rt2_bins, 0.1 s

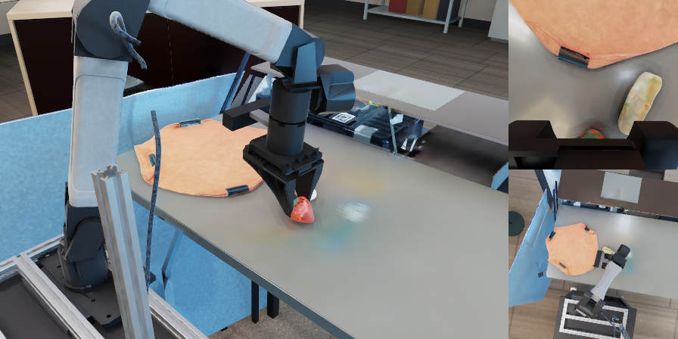R 289 -160 24, 0 11 -99, 100 -8 -1, 33. Camera -198 -525 442, 63 59 -50, 69 -73 0

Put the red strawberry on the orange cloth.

0 129 130 139 128 129 124 255
